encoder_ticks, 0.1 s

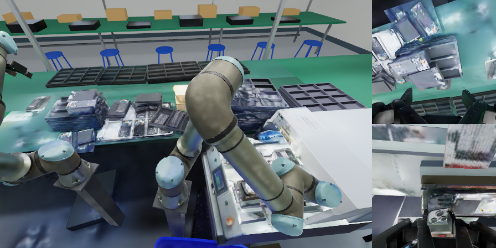R joints -17 -74 117 -111 -63 -130, 128 -732 808, 53 19 -82, -32 95 1, 36. L joints 129 -120 107 -102 -108 35, 252 542 1182, 49 1 -87, -2 100 0, 88. Camera -339 -409 1566, 71 15 -69, 20 -98 -1
1853,1202,3379,785,1335,568,36,3519,687,3264,893,817,2450,88

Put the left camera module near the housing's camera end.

1853,1202,3379,785,1335,568,5,3519,687,3264,893,817,2450,88
